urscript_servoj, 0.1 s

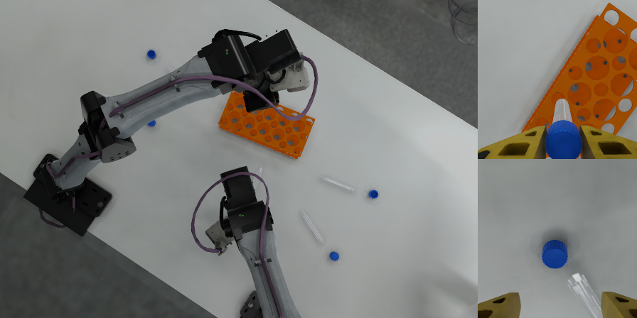R joints 50 96 62 -55 0 -112, 183 -90 54, 0 1 -100, 30 95 2, 51. L joints -33 135 140 -77 7 11, 429 16 155, 19 -26 -95, -70 -71 5, 20. Camera 211 -50 971, 8 5 -100, 55 -84 0
servoj([0.8813, 1.6759, 1.0739, -0.9548, -0.0043, -1.9577]) # right
rq_move(116) # right
servoj([-0.5687, 2.3642, 2.4391, -1.3359, 0.1157, 0.1890]) # left
rq_move(200) # left

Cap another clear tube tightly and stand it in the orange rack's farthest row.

servoj([0.8789, 1.6737, 1.0718, -0.9747, 0.0015, -1.9515]) # right
rq_move(114) # right
servoj([-0.5693, 2.3439, 2.4575, -1.3275, 0.0745, 0.1840]) # left
rq_move(233) # left
